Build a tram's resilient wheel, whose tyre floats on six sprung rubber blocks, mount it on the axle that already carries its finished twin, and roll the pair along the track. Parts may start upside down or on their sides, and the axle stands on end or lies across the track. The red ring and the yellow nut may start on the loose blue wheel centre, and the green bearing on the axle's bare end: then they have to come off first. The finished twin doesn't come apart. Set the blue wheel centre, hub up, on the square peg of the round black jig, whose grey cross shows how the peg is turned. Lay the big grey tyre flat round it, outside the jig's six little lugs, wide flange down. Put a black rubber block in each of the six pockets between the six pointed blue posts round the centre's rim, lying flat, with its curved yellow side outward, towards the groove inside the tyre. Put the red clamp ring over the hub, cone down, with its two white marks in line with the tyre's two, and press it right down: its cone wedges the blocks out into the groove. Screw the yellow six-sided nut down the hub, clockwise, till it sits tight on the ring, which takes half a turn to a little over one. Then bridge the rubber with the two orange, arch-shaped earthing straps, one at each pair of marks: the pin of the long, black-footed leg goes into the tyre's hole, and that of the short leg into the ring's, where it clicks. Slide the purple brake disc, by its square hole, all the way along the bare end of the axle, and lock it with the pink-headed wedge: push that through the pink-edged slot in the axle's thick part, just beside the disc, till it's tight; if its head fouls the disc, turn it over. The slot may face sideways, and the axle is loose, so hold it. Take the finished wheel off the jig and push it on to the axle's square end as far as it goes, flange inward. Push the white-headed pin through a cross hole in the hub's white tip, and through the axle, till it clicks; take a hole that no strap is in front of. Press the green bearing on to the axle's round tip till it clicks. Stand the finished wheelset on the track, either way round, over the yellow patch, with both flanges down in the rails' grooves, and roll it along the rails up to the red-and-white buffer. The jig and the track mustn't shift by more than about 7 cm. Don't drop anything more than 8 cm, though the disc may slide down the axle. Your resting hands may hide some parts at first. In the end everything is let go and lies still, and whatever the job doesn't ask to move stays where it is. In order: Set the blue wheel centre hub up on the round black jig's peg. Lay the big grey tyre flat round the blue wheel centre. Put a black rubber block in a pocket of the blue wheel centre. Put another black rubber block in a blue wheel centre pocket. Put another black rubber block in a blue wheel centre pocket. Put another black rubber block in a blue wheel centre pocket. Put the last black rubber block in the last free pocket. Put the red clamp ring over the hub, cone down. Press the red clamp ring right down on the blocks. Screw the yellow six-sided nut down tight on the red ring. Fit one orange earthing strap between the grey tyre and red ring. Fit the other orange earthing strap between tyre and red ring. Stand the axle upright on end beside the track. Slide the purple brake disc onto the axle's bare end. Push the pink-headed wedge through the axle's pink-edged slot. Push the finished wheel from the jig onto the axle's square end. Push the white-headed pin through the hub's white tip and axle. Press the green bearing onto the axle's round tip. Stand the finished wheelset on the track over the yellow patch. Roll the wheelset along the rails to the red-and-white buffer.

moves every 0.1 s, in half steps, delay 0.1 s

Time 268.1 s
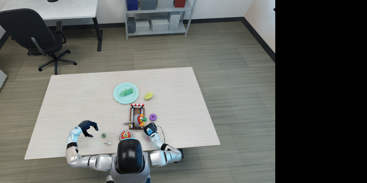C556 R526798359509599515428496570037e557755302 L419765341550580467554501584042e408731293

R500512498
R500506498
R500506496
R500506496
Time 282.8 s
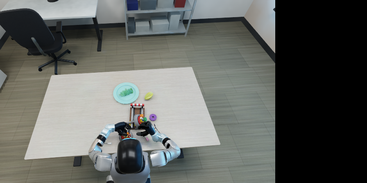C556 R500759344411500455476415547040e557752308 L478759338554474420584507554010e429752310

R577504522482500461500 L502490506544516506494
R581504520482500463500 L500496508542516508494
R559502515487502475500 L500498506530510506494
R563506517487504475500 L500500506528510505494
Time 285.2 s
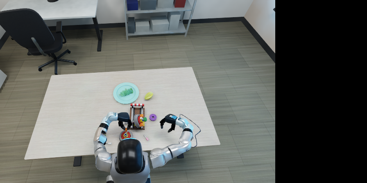C556 R548765350451555432419501559040e567726312 L475767350509587451599490499009e437742325

R514494507502508498500 L501524514546518506494
R514492509504510498500 L501524512546518506494
R512492509504510498500 L503524510546516506494
R514494509504510498500 L502524508544516506494
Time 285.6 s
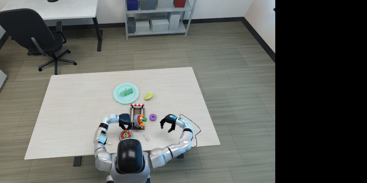C556 R548765350451555432419502559040e567726312 L474772351501597475599496487009e437742324

R514496507502508498500 L504514508532510504494
R514494509502508498500 L504510506520508501494
R514494509502508498500 L506510504512504499494
R514492509504508498500 L504512502508504498494
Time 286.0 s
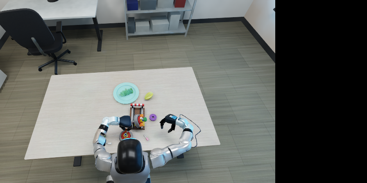C556 R548765349451554432419502559040e567726312 L474777352496600491598502481009e436744322

R511492511504508500500 L506510502508504498494
R511492511504508500500 L508510502508504498494
R511492511504510498500 L508512500508502498494
R512492509504510498500 L508506500506502496494
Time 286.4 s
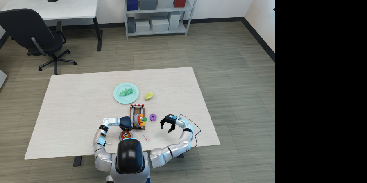C556 R548765349451554431419502559040e567726312 L474779352495600496598504480009e436745322

R514492509504508498500 L506504498
R514494509504508498500 L508498498
R514494509504508498500 L508496498
R514492509504508498500 L508496498
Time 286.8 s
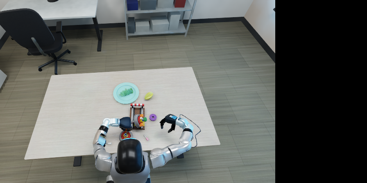C556 R548765349451555432419502559040e567726312 L473780353495600498598504480009e435745321

R514492509504508498500 L508496498
R514492509504508498500 L508496498
R514492509504508498500 L508496498
R514492509504508498500 L508496498
R514494509502508498500 L506496498
R510494509502506500500 L506496498
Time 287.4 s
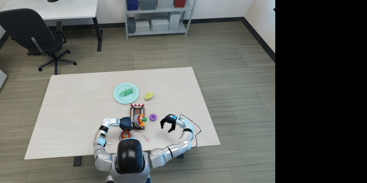C556 R549765350451555432420502560040e567726312 L474780353496600498598504480009e436745321

R506494506 L504498498
R502496504 L504498498
R502496504 L504498500
R502496504 L504498498
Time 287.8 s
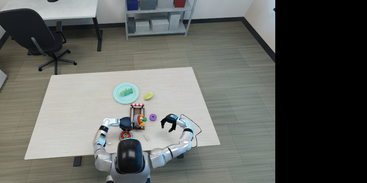C556 R550764350450555433421502561040e567726312 L474780353496600498598503480009e436745321

R502496504 L504498498
R502496504
R504496504
R502496504
R504498504
R502498502
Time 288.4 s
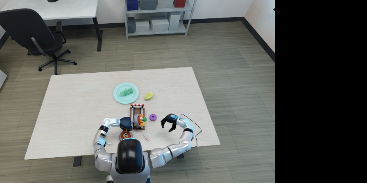C556 R550764350450555433421502561040e567726312 L474780353497600498598503480009e436745321

hold
hold
hold
L500500508502502498494
L497502516504504498494
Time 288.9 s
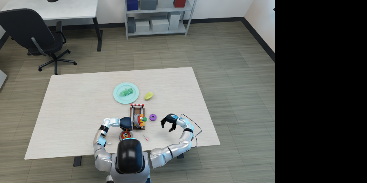C556 R550764350450555433421502561040e567726312 L475780353497600498598502479009e436745321

L495504514
L491506510
L494504506
L494502506
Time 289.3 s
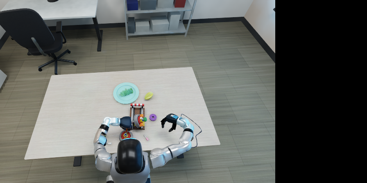C556 R550764350449555434421501561040e567726312 L475780354499600499597501477009e437744323

L494506504
L496510504
L496514504
L494516504
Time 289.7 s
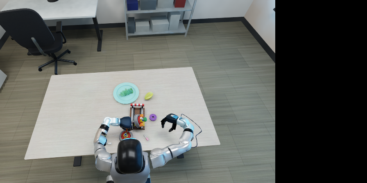C556 R550764350449555434421501562040e567726312 L475781354499600499597501476009e437744323

L492516504
L490518501
L486522499498498508494
L484526497497498510494
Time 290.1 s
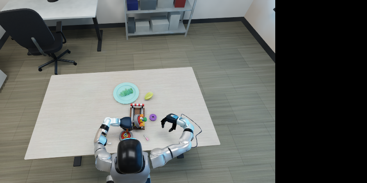C556 R550764350449555434421501562040e567726312 L476782354502600500597499476009e437744323

L482530497495496512494
L482534495495496514494
L480538495495496514494
L480540493495496514494
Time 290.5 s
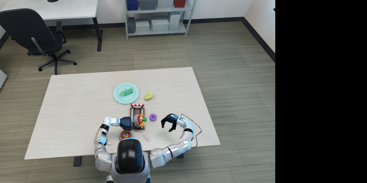C556 R550764350449555434421501562040e567726312 L476782354503600500597497475009e437744323

L480538493495496516494
L478538491495494516494
L476538491495494518494
L479538489493496516494
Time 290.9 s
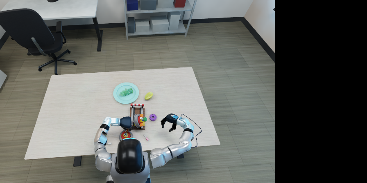C556 R550764350449555434421501562040e567726312 L476782355504600501597496475010e438743324

L477538489493496518494
L477538489493496518494
L477536489493496518494
L477536489493496518494
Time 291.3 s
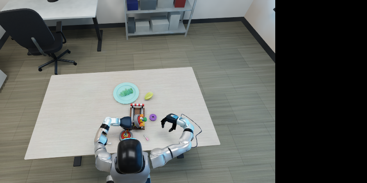C556 R550764350449555434421501562040e567726312 L476782355504600501597496475010e438743324

L477536489493496518494
L477536489493496516494
L479536489493496516494
L477536489493496516494
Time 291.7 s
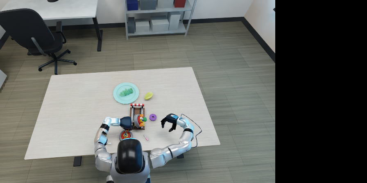C556 R550764350449555434421501562040e567726312 L476782355504600501597496475010e438743324

L477536489493496518494
L500500500500500500494
hold
L496504498
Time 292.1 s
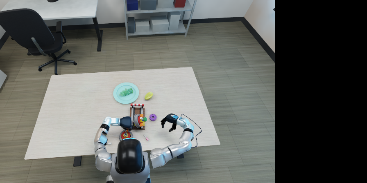C556 R550764350449555434421501562040e567726312 L476782355504600501597496475010e438743324

L496506500
L494506500
L494508500
L494508500
L492502500
L490496499
L484496499498496508494
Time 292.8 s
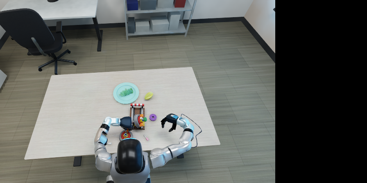C556 R550764350449555434421501562040e567726312 L476782355504600501597496475010e438743324

L480496501497494512494
L482496503499494512494
L488498503500496508494
L492498506
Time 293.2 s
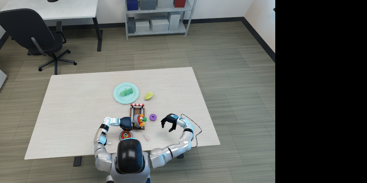C556 R550764350449555434421501562040e567726312 L474782354498600499597502476010e437744323

L494498506
L494498506
L494498506
L494498506
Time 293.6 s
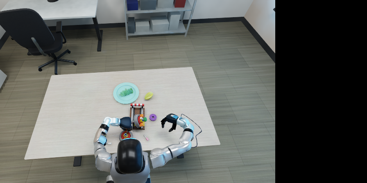C556 R550764350449555434421501562040e567726312 L474782354497600498597503476010e437744323

L494498506
L494498506
L494498506
L494498506
L496498506
L496500504
L496500504
L496498504
L496500504
L498500504
L498498504
L498498504
L498500504
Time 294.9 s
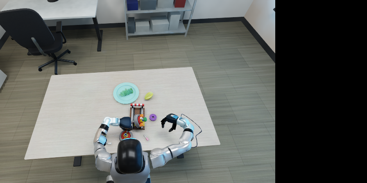C556 R550764350449555434421501562040e567726312 L474782354497600498597503477010e437744323

L498500504
L498500504512498495494
L498502504522498491494
L498500504520498493494
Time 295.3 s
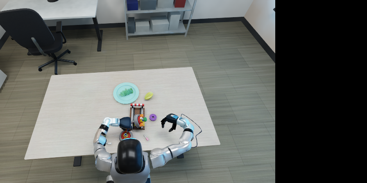C556 R550764350449555434421501562040e567726312 L474782353499600501597501477010e436744322

L500498508512498499494
L498500506
L496500506
L496500506
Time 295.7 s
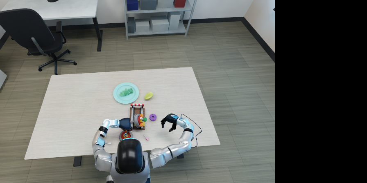C556 R550764350449555434421501562040e567726312 L474782353501600507597501477010e434746320

L496500504
L496500504
L496500504
L496500504
L496500504
L496502504
L496502504
L496502504
L496502502
L496500502
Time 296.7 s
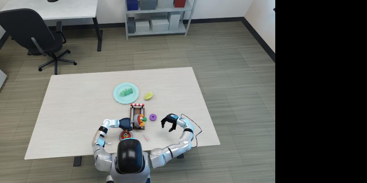C556 R550764350449555434421501562040e567726312 L474782354501600508597501477010e434746320

L496500502
L498500504
hold
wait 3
L498504502
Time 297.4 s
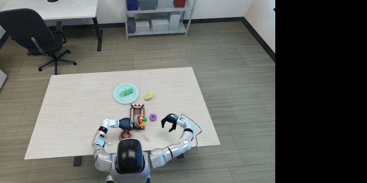C556 R550764350449555434421501562040e567726312 L474782354501600508597501477010e434746320

L498508502
L498510500
L496514498
L496516498
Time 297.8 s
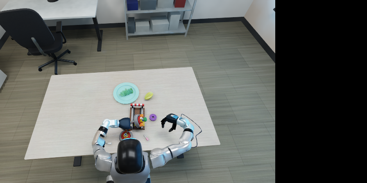C556 R550764350449555434421501562040e567726312 L474782354502600509598500478010e434746320

L494518496
L494516496
L494512496
L494510496
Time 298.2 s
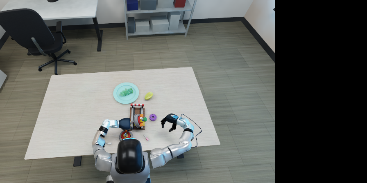C556 R550764350449555434421501562040e567726312 L474784354502600509598500478010e434746320

L496508496
L496508496
L494508496
L496508496
L496508496
L496508496
L496508496
L496508496
L496508496
L496508496
L496508496
L496506496
L496508498
L498510498
L498512498
L496514496
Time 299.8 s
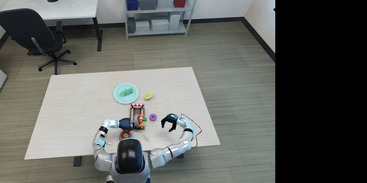C556 R550764350449555434421501562041e567726312 L474784354502600509598500478010e435746320

L494512496498500504494
L494514496
L492518494496500506494
L490518491496500506494
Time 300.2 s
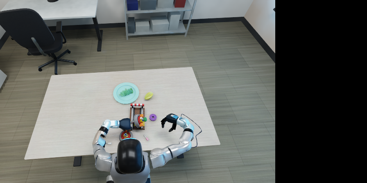C556 R550764350449555434421501562041e567726312 L474786354502600508598500478010e435746320

L491520489496500508494
L489524489496500508494
L489524489496500508494
L489522489496500508494
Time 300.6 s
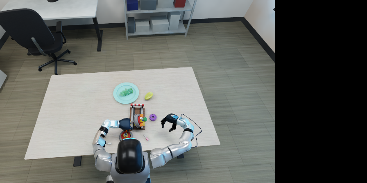C556 R550764350449555434421501562041e567726312 L474786355503600508598499478010e435746320

L491522489495500510494
L491522488495500510494
L491522488496500508494
L491522488496500508494
L491522488496500508494
L491522488494500508494
L491522489494500508494
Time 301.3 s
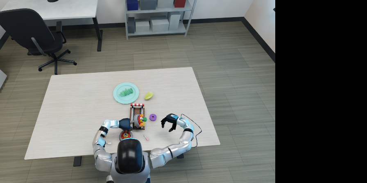C556 R550764350449555434421501562041e567726312 L474786355503600509598499478010e435746320

L491522488494500508494
L491522488495500510494
L491520488495500510494
L491520488495500510494
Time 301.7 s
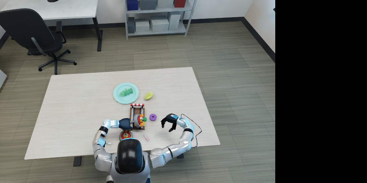C556 R550764350449555434421501562041e567726312 L474786355503600508598499478009e435746321

L491522488496500508494
L491522488496500508494
L492514494498498506494
L494506500498498502494
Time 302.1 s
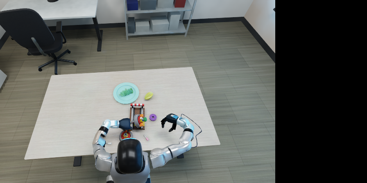C556 R550764350449555434421501562041e567726312 L474786355503600508598499478009e435746321

L494508498498498502523
L494510498498498504523
L494510498500498504517
L498504498500500502512
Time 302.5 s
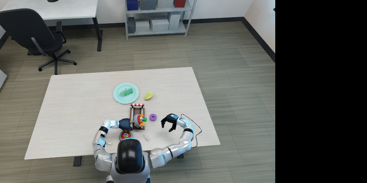C556 R550764350449555434421501562041e567726312 L473787355501600508598500479017e435746321

L498502498500500500509
L500502498500502500508
L500502498500502500507
L498502498500500502506
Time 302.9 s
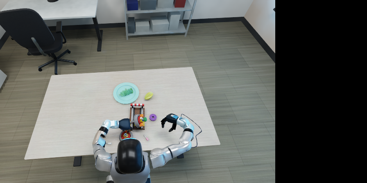C556 R550764350449555434421501562041e567726312 L473787355501600508598500479022e435746320

L500500500500500500505
L500480498500500500505
L500460496500500500505
L502444494500502498505
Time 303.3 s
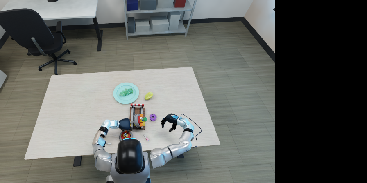C556 R550764350449555434421501562041e567726312 L473786354499600508598502479022e434746320

L502442494500502496505
L502454496494488492500
L502466500489474487500
L500478504485462485500
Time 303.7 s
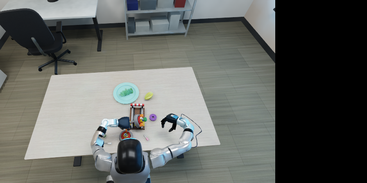C556 R550764350449555434421501562041e567726312 L473778354500600506599501483022e432746319

L497480510485460485500
L495484514487458485500
L493486518487458487500
L491490520487458487500
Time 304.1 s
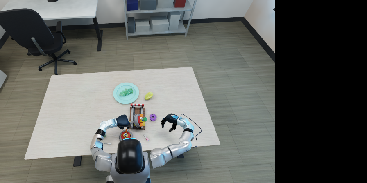C556 R550764350449555434421501562041e567726312 L472776354507600497599493508022e431749315

L493492520487460485500
L493496522485460485500
L491498524485460487500
L489500525485458487500
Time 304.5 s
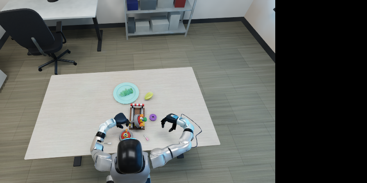C556 R550764350449555434421501562041e567726312 L471776358516598490594488533022e431752312

L487504523485458487500
L489506525487458487500
L489506525487460487500
L487508525487460489500
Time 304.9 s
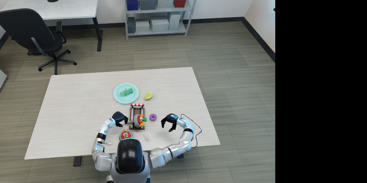C556 R550764350449555434421501562041e567726312 L470777362526596486581486557022e433754311

L487512525485460489500
L485516525483458489500
L485518525482458491500
L485520523484458491500
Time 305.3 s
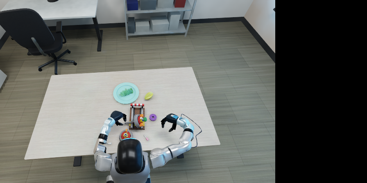C556 R550764350449555434421501562041e567726312 L469779366537592485564487576022e436756310

L487520521484458491500
L489520519486458491500
L491520518484458491500
L491520516484460493500
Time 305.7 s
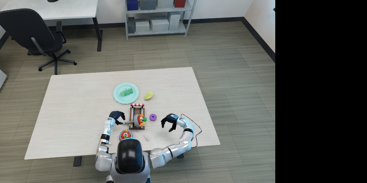C556 R550764350449555434421501562041e567726312 L468782370547587486541492591022e439757310

L493520514484460493500
L495518512486460493500
L497516510486460493500
L500518506492472498500
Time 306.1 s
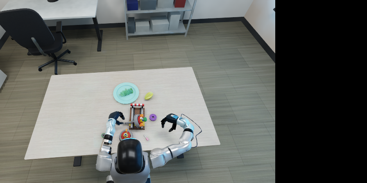C556 R550764350449555434421501562041e567726312 L468785372556582490517500598022e444759310

L502518504496484502500
L506516502500494504500
L506516500
L508514500502500504500
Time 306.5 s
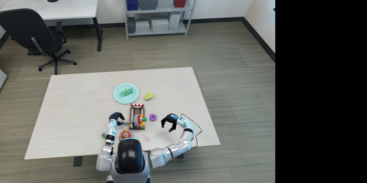C556 R550764350449555434421501562041e567726312 L469788372559580493506504600022e447759310

L510512503502500502500
L512510503
L508504502
L506500500
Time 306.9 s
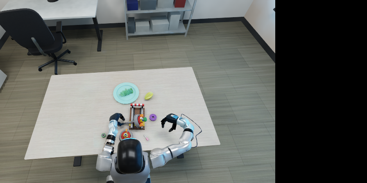C556 R550764350449555434421501562041e567726312 L469791372559581494504505600022e448759310

L506496500
L506496500
L506496500
L506496500
L506496500
L506498500
L504500500
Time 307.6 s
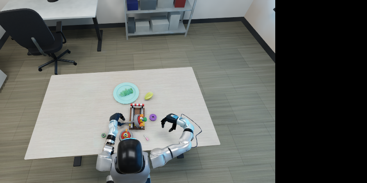C556 R550764350449555434421501562041e567726312 L470791373559581494505504600022e448759310

hold
hold
hold
L506502494
L511504491
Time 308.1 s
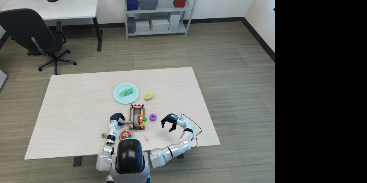C556 R550764350449555434421501562041e567726312 L470791372559581494505504600022e448759310

L508502492
hold
L502506500
L506516498
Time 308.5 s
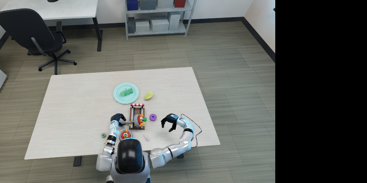C556 R550764350449555434421501562041e567726312 L471791372558581494506503600022e449760309

L508522498
L508520498
L508514500
L508514500
